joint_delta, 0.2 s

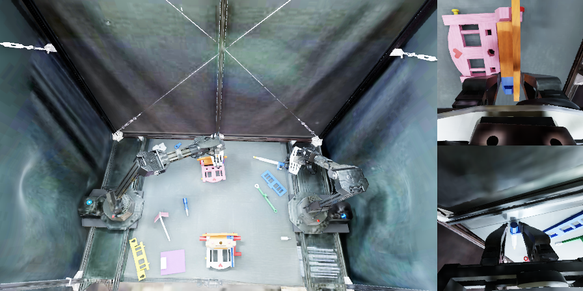R joints -82 -3 53 23 30 97, 267 -382 18, 16 20 -97, -95 31 -9, 23. L joints 29 40 -29 4 77 -159, 266 -4 70, 8 1 -100, 99 10 8, 28. Camera -262 9 1215, 47 -1 -88, 2 -100 2

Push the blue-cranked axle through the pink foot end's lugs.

R503499501503500495501 L500500500500500500472
